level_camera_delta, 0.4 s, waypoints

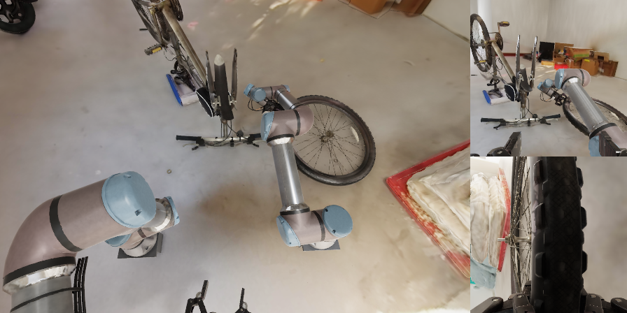R 350 1074 923, 84 47 -26, -44 88 17, 50. L -17 616 -15, 20 30 93, 98 -10 -18, 87. Camera 1198, 1 87 50, 100 -1 0

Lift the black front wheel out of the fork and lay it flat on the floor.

R500502500500500501460 L500500500500500500501
